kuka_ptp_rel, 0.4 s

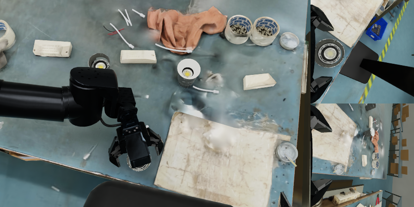R joints 53 -8 -42 -161 -21 52 34, 257 -328 189, 79 23 -57, 28 -96 0, 107. L joints -67 46 -100 -113 4 1 -70, 256 70 72, -44 -24 -87, -49 87 0, 107. Camera 129 14 847, 37 6 -93, 22 -98 2

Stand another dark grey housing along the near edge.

L: PTP_REL {A1 -3.20, A2 0.57, A3 4.96, A4 -0.89, A5 7.28, A6 9.01, A7 -0.46}
